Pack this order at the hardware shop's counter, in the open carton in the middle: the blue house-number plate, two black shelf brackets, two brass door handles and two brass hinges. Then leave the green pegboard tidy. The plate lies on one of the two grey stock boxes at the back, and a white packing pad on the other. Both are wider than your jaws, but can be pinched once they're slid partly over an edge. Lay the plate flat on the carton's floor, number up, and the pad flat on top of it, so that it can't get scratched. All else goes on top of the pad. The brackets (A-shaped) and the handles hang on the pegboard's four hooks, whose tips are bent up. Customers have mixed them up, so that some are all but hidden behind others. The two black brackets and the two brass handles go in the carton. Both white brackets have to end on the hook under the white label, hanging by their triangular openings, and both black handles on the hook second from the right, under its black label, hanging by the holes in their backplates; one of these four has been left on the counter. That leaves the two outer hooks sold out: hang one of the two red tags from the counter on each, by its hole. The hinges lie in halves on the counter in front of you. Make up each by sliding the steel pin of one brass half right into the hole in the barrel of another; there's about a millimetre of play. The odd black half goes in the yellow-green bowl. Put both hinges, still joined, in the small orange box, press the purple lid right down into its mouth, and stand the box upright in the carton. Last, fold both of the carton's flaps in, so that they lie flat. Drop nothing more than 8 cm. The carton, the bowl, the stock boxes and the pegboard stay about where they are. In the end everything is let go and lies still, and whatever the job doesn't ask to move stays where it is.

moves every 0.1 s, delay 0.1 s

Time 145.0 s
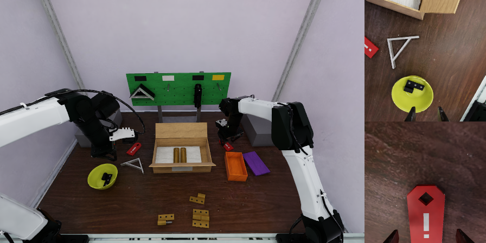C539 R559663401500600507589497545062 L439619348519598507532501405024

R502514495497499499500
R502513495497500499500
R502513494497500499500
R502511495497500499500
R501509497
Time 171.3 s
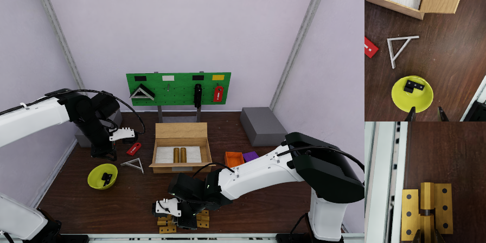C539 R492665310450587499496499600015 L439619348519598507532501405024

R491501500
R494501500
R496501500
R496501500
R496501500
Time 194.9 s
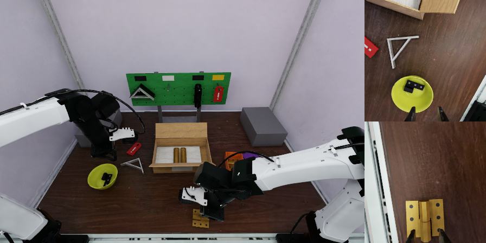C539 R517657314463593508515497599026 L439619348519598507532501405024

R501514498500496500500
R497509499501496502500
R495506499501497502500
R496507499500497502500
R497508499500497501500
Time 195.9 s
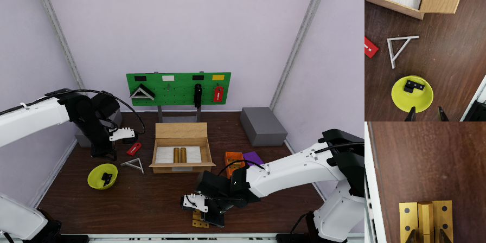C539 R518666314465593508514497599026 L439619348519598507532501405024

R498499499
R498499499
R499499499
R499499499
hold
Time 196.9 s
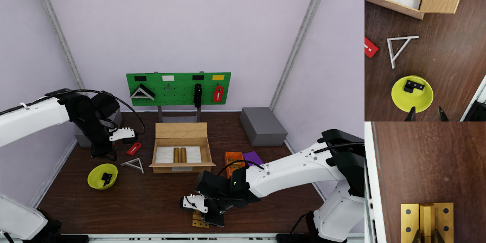C539 R518666314464593507511496599015 L439619348519598507532501405024

R499499500500501501486
R499499501500501501486
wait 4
R500476500
R500452500
R512448506499508500490
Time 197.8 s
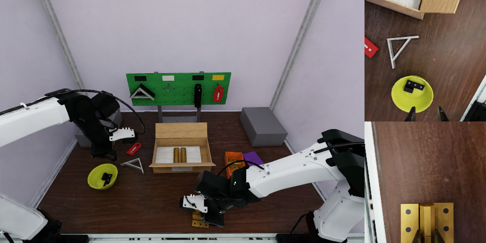C539 R519665314465593507511496599015 L439619348519598507532501405024

R518448514500516501490
R530461519500523501490
R540474522498527497490
R545482524498529496490
R548485523498530495490
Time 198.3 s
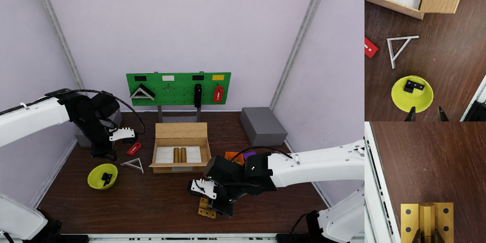C539 R525651317463592512529499596015 L439619348519598507532501405024

R547486523499530495490
R545485524499530495490
R542486526499530495490
R541488527499530495490
R538489529499529495490
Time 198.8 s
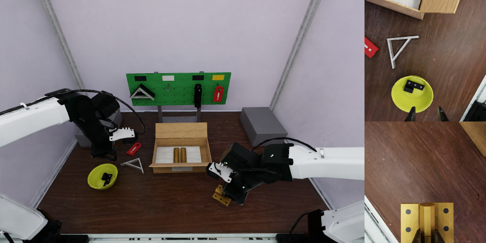C539 R539646325472594520560501580015 L439619348519598507532501405024

R535488530500529496490
R531487533500529497490
R527485536501529497490
R522483539502529498490
R518484542502528497490
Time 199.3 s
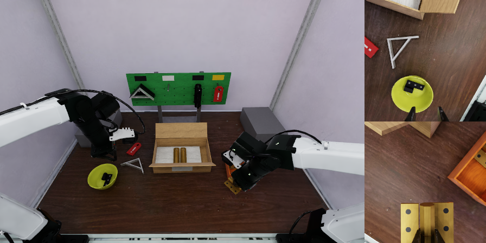C539 R551646335483596524584501555015 L439619348519598507532501405024

R517488543501528497490
R517491544500529496490
R517491545501529496490
R516491546501529496490
R516492543501528496490
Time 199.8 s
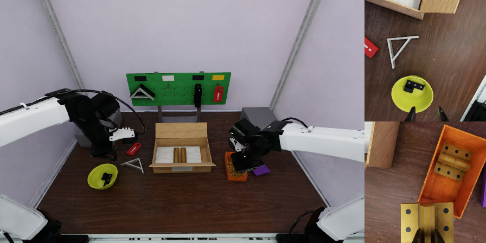C539 R555645350494596526597500524015 L439619348519598507532501405024

R515494539501525496490
R514495532501522496490
R512499522502515496490
R510502515502511496490
R508503510503507497490
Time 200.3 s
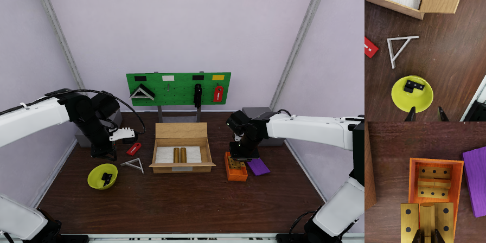C539 R557647360502597525600498500015 L439619348519598507532501405024

R507503510503505497490
R508505510503504497490
R509507508502504496490
R510510506501504496490
R510509506501504496490
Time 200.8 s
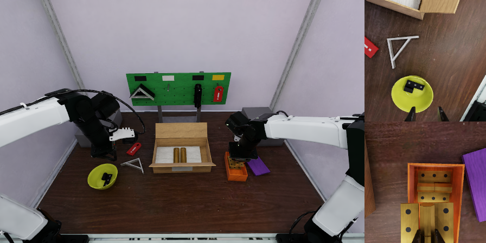C539 R557649362501597526600499497015 L439619348519598507532501405024

R510505506502504496490
R509502506502503496490
R509500505502503496490
R509499505502503496490
R509500504501503495490
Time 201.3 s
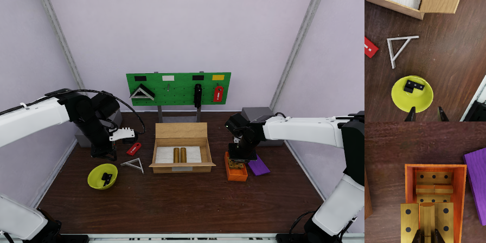C539 R557651362502597526600500495015 L439619348519598507532501405024

R509500504501503495490
R509500503501502496490
R507498502501501497490
R504497501
R502498500
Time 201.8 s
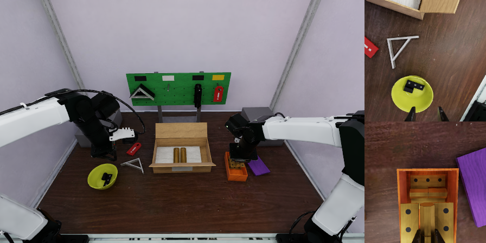C539 R559652364505596527600496493015 L439619348519598507532501405024

R500498499
R499498499
R499498499
R499498500
R498498500
R498497500
R498498500
R498498501
R498498501
R498500500
R499502498502499500490
R499509498
R500515497
R500519493
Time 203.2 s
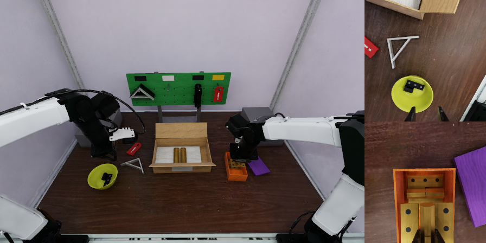C539 R560652363507596527600495493015 L439619348519598507532501405024

R499519490
R497518489
R497516491
R497512494502502501490
R498508497503502501490
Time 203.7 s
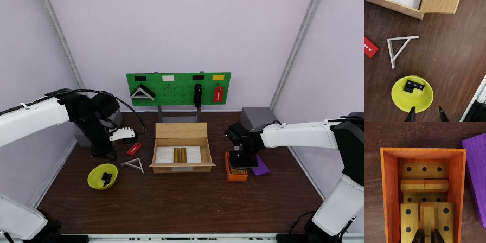C539 R560658359507596526600494495015 L439619348519598507532501405024

R499508499503502501490
R500510499
R500512499
R500513500
R500512500
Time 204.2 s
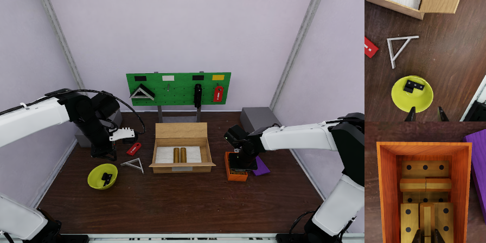C539 R560660359507596527600495494015 L439619348519598507532501405024

R500511499
R501510498
R501510498
R502510497
R502510497
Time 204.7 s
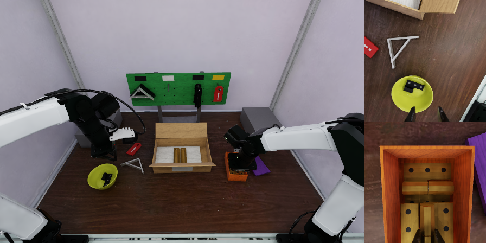C539 R559661360505596529600496494015 L439619348519598507532501405024

R502509497
R501507498
R500503499
hold
hold
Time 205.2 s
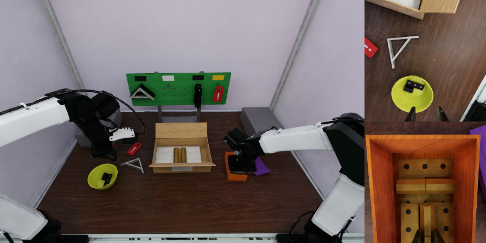C539 R560663359507596528600495493015 L439619348519598507532501405024

hold
hold
R500500499499500500514
R500500500499500500511
R500500500499500500511
hold
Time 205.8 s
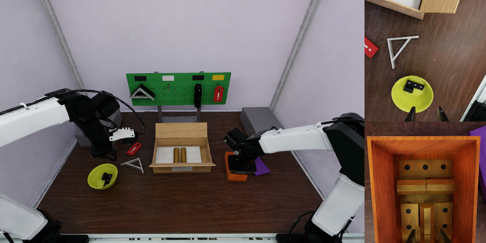C539 R560663359507596528600495493026 L439619348519598507532501405024

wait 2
R500493500
R500485500
R500463505
R499441511
R512444515501494501522
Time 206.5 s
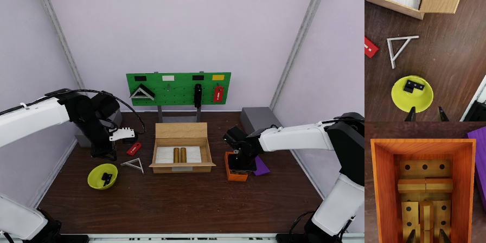C539 R559660359508596527600494493026 L439619348519598507532501405024

R530457515499489501522
R539479506496487499514
R540495504494483499528
R533501505495479501528
R531503507496478502518
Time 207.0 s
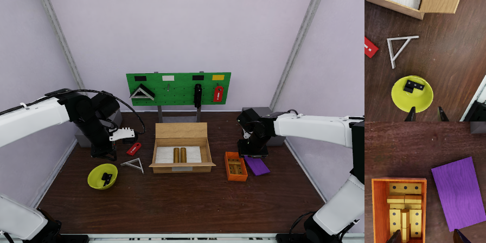C539 R569648367507596528600494497057 L439619348519598507532501405024

R527504505497481502500
R517508503498482503518
R509511502499484503518
R507513502499486503512
R506513503499489503500
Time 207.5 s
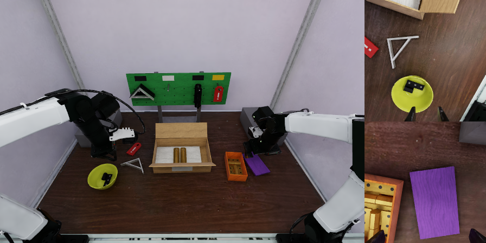C539 R581650370503597525599493515091 L439619348519598507532501405024

R504513503499491503500
R503513502499492503500
R503512501499493503500
R503511501499494503500
R504510501499494503500
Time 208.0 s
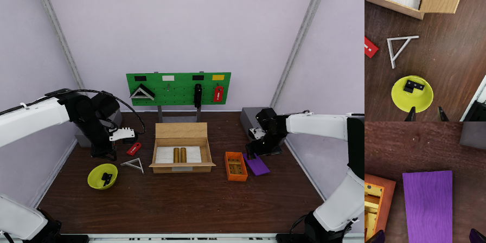C539 R585653371501597525597494522092 L439619348519598507532501405024

R502509500499495503500
R500508499499496503500
R498506498499497503500
R498505498499497503500
R498505497499498503500
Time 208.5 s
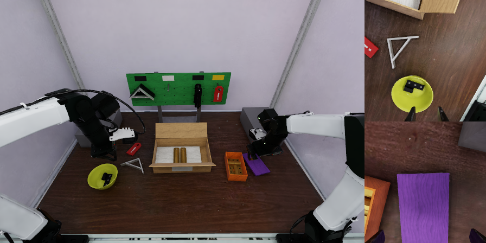C539 R586655372500597525597494525092 L439619348519598507532501405024

R498505497499498503500
R498504497499498503500
R498502499
hold
hold
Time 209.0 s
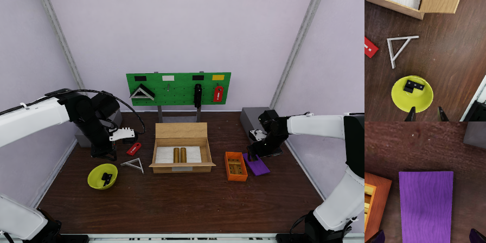C539 R586656371497597524596496526092 L439619348519598507532501405024

hold
hold
hold
R501508501
R501514501
R501518502500501499500
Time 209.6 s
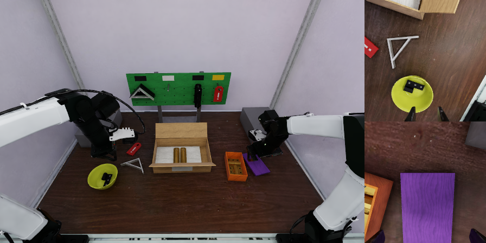C539 R585657372497597524596497527092 L439619348519598507532501405024

R501514502
R500509504
R500507505
R500508503
R500509502
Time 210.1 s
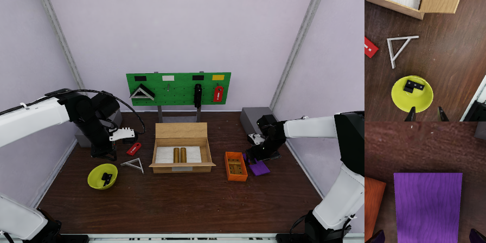C539 R585662371497597523596497527092 L439619348519598507532501405024

R500509502
R500508503
R500505503
R500502502
hold
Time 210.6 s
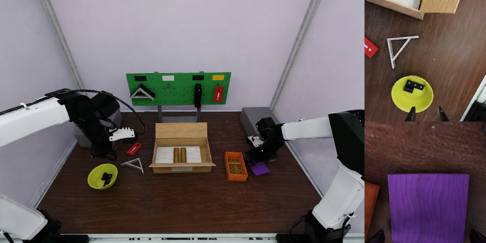C539 R585666372497597523596497527092 L439619348519598507532501405024

hold
hold
hold
R500500500500501500460
R500500500500501500460
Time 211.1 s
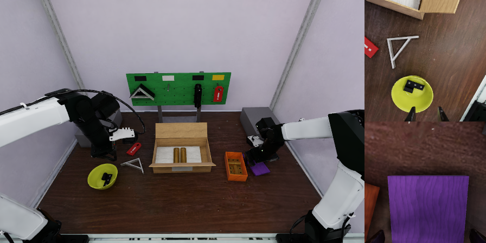C539 R585666372497597524596497527085 L439619348519598507532501405024

R500499500500501500460
R500499500500501500460
R500499500500501500460
R500499500501501500460
hold
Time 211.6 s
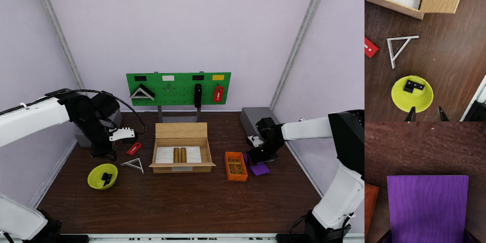C539 R585666372497597524596497527073 L439619348519598507532501405024

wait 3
R500475500
R500452500
R484440495500505500490
R467434494502510500490
R457449489501514500490
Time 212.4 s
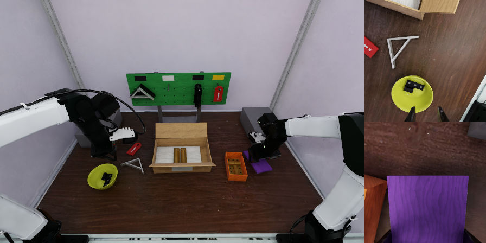C539 R584656371498597524597497523073 L439619348519598507532501405024

R455467481498516500490
R467478481496518499490
R472486485498519498490
R474491491500518498490
R476496494501516498490
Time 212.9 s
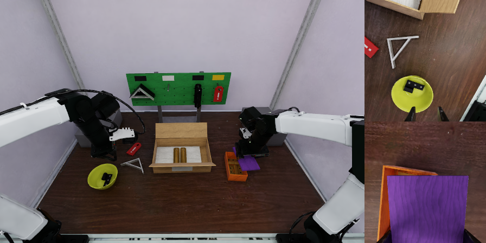C539 R567647364500597523600498508073 L439619348519598507532501405024

R480498497500513498490
R489502502501510498490
R495504505501507498490
R497505506502504498490
R498505505
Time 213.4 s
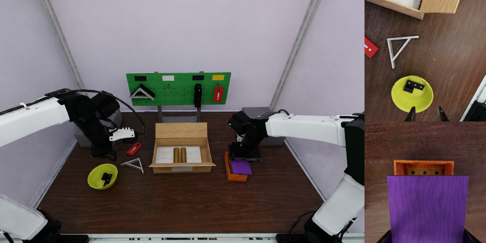C539 R560649361504598521600497495073 L439619348519598507532501405024

R498507505
R499509504
R500511503
R500512502
R500510503
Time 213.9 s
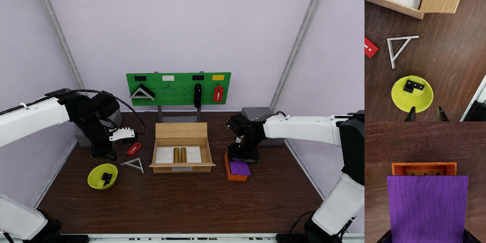C539 R560652362504597522600497493073 L439619348519598507532501405024

R500506503
R499503504
R500502503
R500502502
R500502502
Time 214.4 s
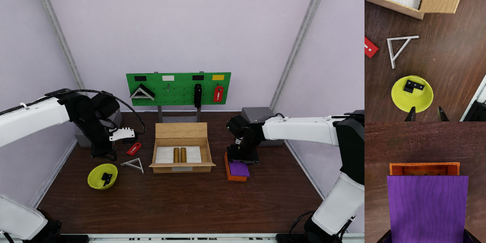C539 R560654362504597522600498493073 L439619348519598507532501405024

R500502502
hold
R500498502
R499497502
R499497502
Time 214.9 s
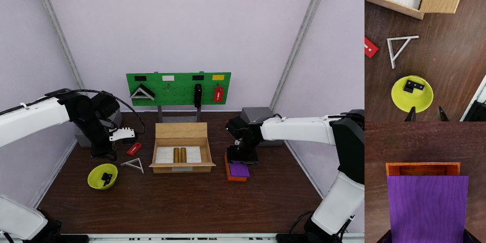C539 R560655362506597522600495493073 L439619348519598507532501405024

R499497502
R499497502
R499497502
R498497502
R496497502
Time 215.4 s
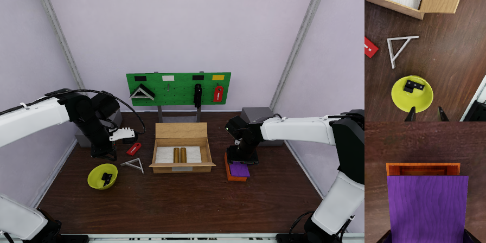C539 R560655362506597522600495494073 L439619348519598507532501405024

R497498501
hold
R500501498
R500501498
R500501499
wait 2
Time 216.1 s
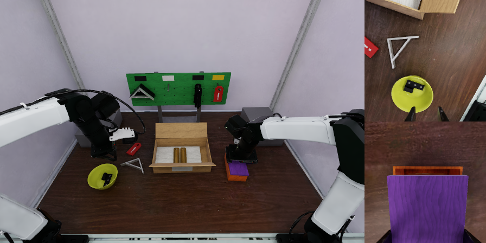C539 R559654363505597523600496495073 L439619348519598507532501405024

hold
hold
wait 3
R500501499499500501521
R500500499499500501521
R500500499499500501519
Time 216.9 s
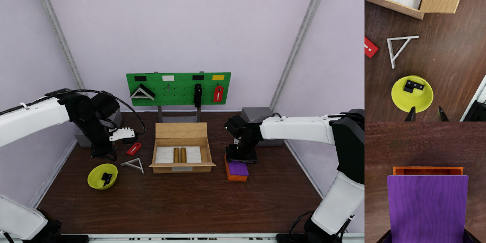C539 R559654363505597523600496495082 L439619348519598507532501405024

hold
hold
R500501498
R500501498
R500505498501500500500
R500509498502500500500
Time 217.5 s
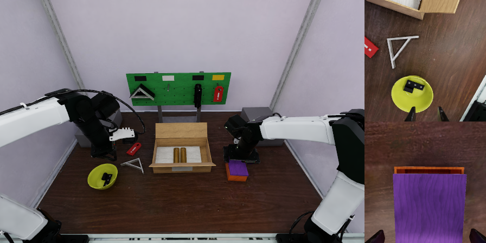C539 R559654363505597523600496495092 L439619348519598507532501405024

R501513498504501500500
R503517498505501499500
R503518498506501499500
R502515501508502499500
R502510503508502499500
